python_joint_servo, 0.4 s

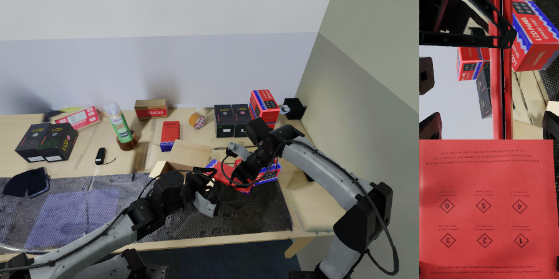R joints 35 102 100 -72 -27 -19, 274 -29 209, -5 51 -86, 83 -46 -32, 87. L joints -45 55 38 -2 1 85, 243 61 238, 66 -68 -32, -29 16 -94, 74. Camera -106 49 810, 68 3 -73, 4 -100 -1
right.servo_j([0.602, 1.783, 1.749, -1.257, -0.466, -0.324])
right.gripper.move(0.087)
left.servo_j([-0.792, 0.954, 0.655, -0.026, 0.013, 1.479])
left.gripper.move(0.074)

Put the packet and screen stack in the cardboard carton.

right.servo_j([0.606, 1.779, 1.768, -1.254, -0.492, -0.283])
right.gripper.move(0.075)
left.servo_j([-0.793, 1.173, 0.703, 0.147, 0.012, 1.481])
left.gripper.move(0.075)
